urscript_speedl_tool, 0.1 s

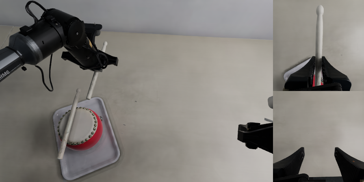R 298 404 108, 4 88 48, 100 0 -9, 68. L -130 453 335, 8 96 25, 98 -4 -17, 13. Camera 619, 0 88 48, 100 0 0

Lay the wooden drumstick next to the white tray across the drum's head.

speedl(in_tool([0.000, 0.000, 0.000, 0.00, 0.00, 0.00]), a=5) # right
rq_move(74) # right
speedl(in_tool([-0.136, 0.000, -0.026, 0.05, -0.12, -0.18]), a=5) # left
rq_move(255) # left
